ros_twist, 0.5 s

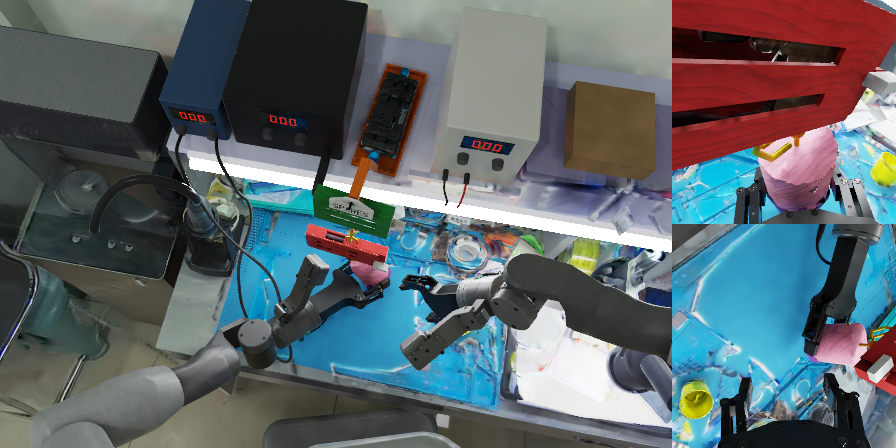R 352 -120 199, 22 41 -89, 69 58 43, 68. L 432 -56 120, 49 -86 -15, -79 -51 34, 57. Camera 127 42 1163, 37 -3 -93, -8 -100 0

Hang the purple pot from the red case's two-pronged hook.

right_twist: {linear: {x: 0.000, y: 0.000, z: 0.000}, angular: {x: 0.00, y: 0.00, z: 0.00}}
right_gripper: {position: 0.069}
left_twist: {linear: {x: 0.017, y: 0.037, z: -0.008}, angular: {x: 0.15, y: -0.06, z: 0.00}}
left_gripper: {position: 0.047}
